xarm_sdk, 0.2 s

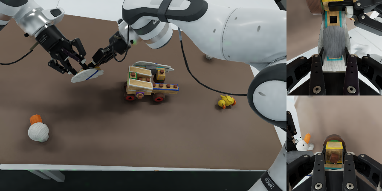R 492 102 132, -31 69 -65, 66 -33 -67, 32. L 413 128 187, -46 -70 -55, 27 -70 67, 41. Camera 8 11 714, 52 -15 -84, -2 -99 16
right.set_servo_cartesian([492.0, 102.5, 131.8, -134.3, -20.6, 43.4])
right.set_gripper_position(308)
left.set_servo_cartesian([413.0, 128.4, 187.4, 129.3, 30.5, -10.8])
left.set_gripper_position(402)

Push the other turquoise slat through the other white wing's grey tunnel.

right.set_servo_cartesian([491.9, 100.7, 130.0, -134.3, -20.6, 43.4])
right.set_gripper_position(1)
left.set_servo_cartesian([414.1, 127.3, 184.1, 129.8, 30.2, -10.3])
left.set_gripper_position(13)
